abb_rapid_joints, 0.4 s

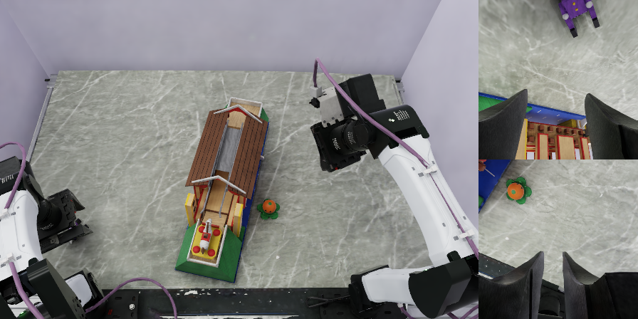R joints 17 75 81 -71 -5 -7, 253 -213 242, 41 22 -89, 43 -90 -2, 19. L joints 28 63 44 -68 6 -87, 178 342 103, 14 -6 -99, 90 43 10, 59. Camera -189 9 974, 52 -4 -85, -2 -100 3
T_ROB_R: MoveAbsJ [17.1,74.8,81.4,-70.8,-4.9,-6.6], vmax, fine, tool0;
T_ROB_R: g_MoveTo 19.1;
T_ROB_L: MoveAbsJ [27.8,62.9,43.7,-67.8,6.3,-86.9], vmax, fine, tool0;
T_ROB_L: g_MoveTo 58.7;

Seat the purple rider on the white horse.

T_ROB_R: g_MoveTo 19.7;
T_ROB_L: MoveAbsJ [40.8,67.8,39.2,-59.7,11.3,-94.4], vmax, fine, tool0;
T_ROB_L: g_MoveTo 59.6;
